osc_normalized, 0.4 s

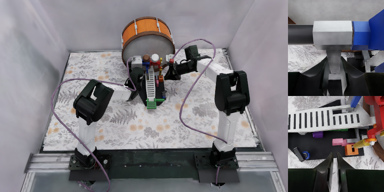R 442 -87 105, 9 87 -49, 99 -5 9, 5. L 501 84 89, 97 3 -26, 3 -100 -2, 18. Camera -126 23 853, 51 2 -86, 0 -100 -2

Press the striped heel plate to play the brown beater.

[0.000, 0.000, 0.000, 0.000, 0.000, 0.000, 0.89, 0.049, 0.030, 0.006, 0.001, -0.011, 0.096, 1.00]
